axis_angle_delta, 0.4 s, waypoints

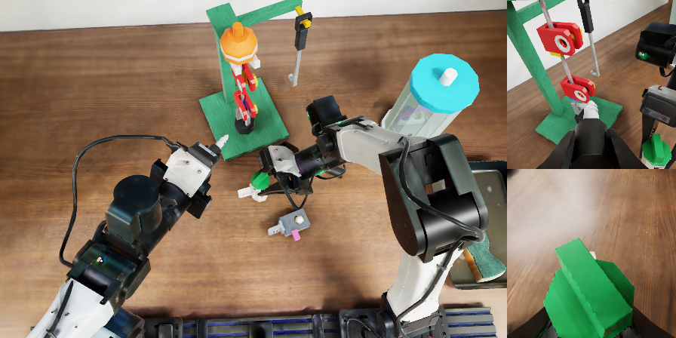R 281 -13 77, -19 85 -50, 97 23 2, 33. L 276 76 246, 79 -52 -31, -59 -79 -17, 22. Camera -1 5 890, 36 0 -93, -4 -100 -1

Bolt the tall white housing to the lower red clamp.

right position: -1.9 -0.9 5.3; rotation: -0.50 -0.51 -0.70 5.7; gripper: 0.0
left position: 0.8 0.1 -3.0; rotation: -0.83 0.55 0.07 21.3; gripper: 0.0
